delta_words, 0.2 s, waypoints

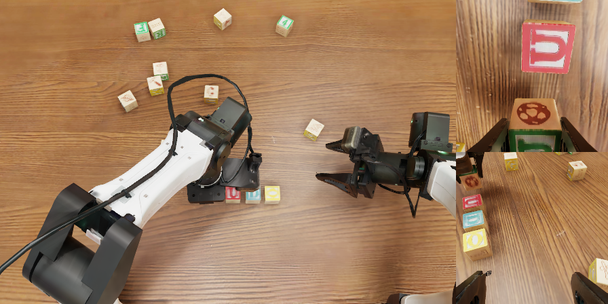R 194 798 264, -84 48 27, 32 2 95, 59. L -33 840 224, 0 100 -1, 5 -1 -100, 29. Camera 892, 1 94 33, 100 -1 0

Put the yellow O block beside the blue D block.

R right 5 up 9 away 9 tipaway 2 cw 1 open 1 L right 6 down 10 near 2 tipaway 1 cw 2 close 29
